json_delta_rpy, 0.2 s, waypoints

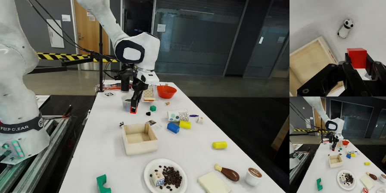R 426 109 122, -13 7 -99, 37 93 2, 28. Camera 351 -505 463, 18 90 -40, 98 -16 9

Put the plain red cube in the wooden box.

{"arm": {"position": {"x": -10.7, "y": -43.1, "z": 5.1}, "rotation": {"roll": -0.8, "pitch": 0.8, "yaw": 9.8}, "grip": 0.00}}
